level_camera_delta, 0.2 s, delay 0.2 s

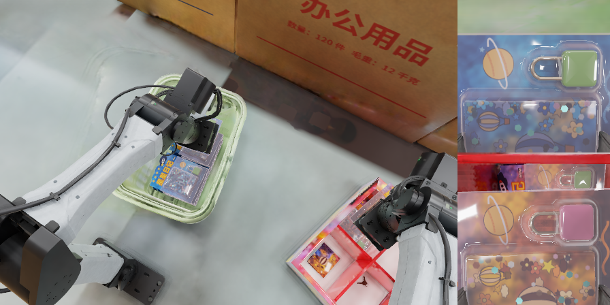R 317 619 77, 22 97 10, -75 23 -62, 67. L -77 642 278, 10 94 32, 94 1 -33, 67. Camera 783, 0 94 34, 100 0 0

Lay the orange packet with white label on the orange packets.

R506501497502505500489 L500500500500500500489
